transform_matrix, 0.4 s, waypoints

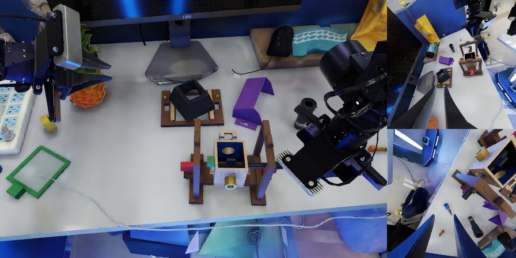R 278 -290 147, 8 6 -100, 93 36 9, 35. L 462 36 277, 11 -89 -44, -90 10 -43, 16. Camera 71 -12 607, 59 -15 -80, -25 -97 0
right matrix: -0.361 0.930 0.078 0.278 0.932 0.357 0.059 -0.290 0.027 0.094 -0.995 0.147; gripper: 0.035
left matrix: -0.424 -0.899 0.108 0.462 -0.438 0.099 -0.893 0.036 0.793 -0.426 -0.436 0.277; gripper: 0.016

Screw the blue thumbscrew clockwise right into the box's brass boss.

right matrix: -0.613 0.787 0.064 0.293 0.787 0.616 -0.028 -0.345 -0.062 0.033 -0.998 0.078
left matrix: -0.423 -0.900 0.108 0.462 -0.438 0.099 -0.893 0.036 0.793 -0.425 -0.436 0.277; gripper: 0.017
